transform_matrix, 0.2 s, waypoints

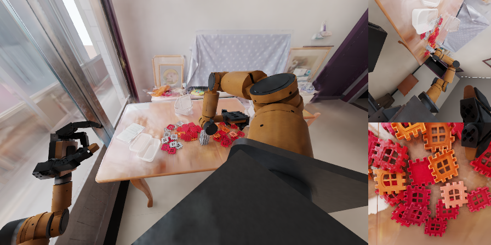R 383 -783 18, -5 -7 -100, 86 50 -8, 57, tips -94 -74 149, -111 -132 148, -83 -148 152, -38 -91 42, -19 -109 35. L 523 41 328, -39 -92 2, 92 -39 10, 69, tips -93 70 152, -117 143 154, -92 160 151, -37 91 42, -18 109 35. Base. Head -38 42. Camera 79 -39 679, 59 -46 -66, -61 -79 0
right matrix: -0.499 0.865 -0.054 0.383 0.866 0.495 -0.072 -0.783 -0.035 -0.083 -0.996 0.018; gripper: 0.057; thumb: -0.094 -0.074 0.149; index: -0.111 -0.132 0.148; middle: -0.083 -0.148 0.152; ring: -0.038 -0.091 0.042; little: -0.019 -0.109 0.035
left matrix: 0.080 0.918 -0.389 0.523 -0.057 -0.385 -0.921 0.041 -0.995 0.096 0.022 0.328; gripper: 0.069; thumb: -0.093 0.070 0.152; index: -0.117 0.143 0.154; middle: -0.092 0.160 0.151; ring: -0.037 0.091 0.042; little: -0.018 0.109 0.035
base: 0.000 0.000 0.000
head: -0.662 0.733

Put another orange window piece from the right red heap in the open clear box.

right matrix: -0.506 0.861 -0.055 0.383 0.862 0.503 -0.071 -0.783 -0.034 -0.083 -0.996 0.017; gripper: 0.069; thumb: -0.094 -0.071 0.152; index: -0.118 -0.141 0.151; middle: -0.093 -0.161 0.152
left gripper: 0.068; index: -0.118 0.143 0.154
